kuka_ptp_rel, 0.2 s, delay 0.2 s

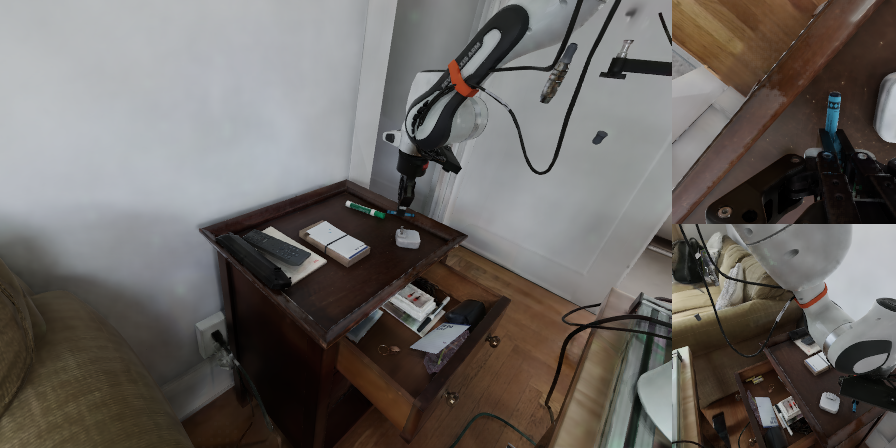R joints -34 43 13 -110 -19 153 -48, 580 -221 48, 3 -1 -100, -63 78 -3, 7. Camera 182 462 451, 58 -63 -52, -70 -71 9

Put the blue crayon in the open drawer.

PTP_REL {A1 0.85, A2 -2.22, A3 -0.03, A4 -4.04, A5 -0.02, A6 1.87, A7 4.06}
GRIP(0.0)
